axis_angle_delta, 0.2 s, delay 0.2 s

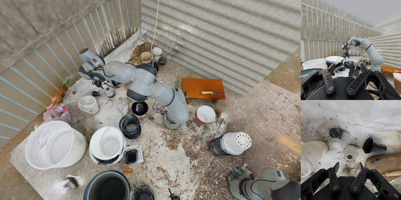R 249 -917 197, -5 19 -98, -98 -22 1, 73. L 435 -70 426, -32 -94 10, -95 32 1, 88. Camera 416 -161 1224, -31 -34 -89, -74 67 0

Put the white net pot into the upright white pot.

right position: 0.0 0.1 -1.7; rotation: 0.52 -0.58 0.63 0.3; gripper: 7.2
left position: 0.0 0.0 0.0
